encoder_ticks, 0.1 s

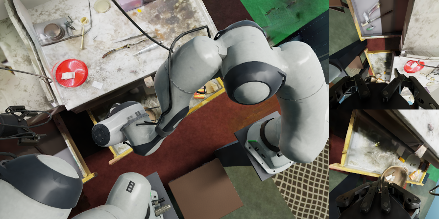R joints 30 43 35 -110 -47 121 68, 293 165 -1, 15 -32 -94, 43 -83 35, 9. L joints 45 4 -11 -131 -23 120 -44, 420 491 168, 2 -41 -91, 100 3 0, 88. Camera 68 143 1021, 23 -11 -97, -44 -90 0
2392,2533,2449,800,1513,3429,2822,9,2555,2099,1919,552,1783,3414,1546,88

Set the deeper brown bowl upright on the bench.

2345,2439,2480,805,1579,3381,2731,0,2555,2099,1919,552,1783,3414,1546,87
